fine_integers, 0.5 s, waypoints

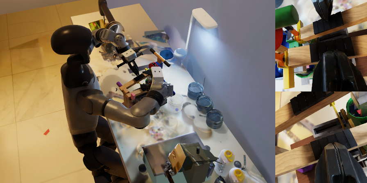R 265 -33 156, -13 74 -66, 97 -6 -25, 0. L 243 38 183, 25 -69 -68, -96 -10 -24, 0. Camera -43 -771 1028, 22 63 -75, 94 -33 0
26537,-3264,15633,-17977,-15131,-5435,0,24320,3809,18301,18429,-18376,10234,0

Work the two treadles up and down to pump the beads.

26401,-3425,15217,-18023,-15180,-5280,0,24535,3736,18655,18398,-18279,10392,0
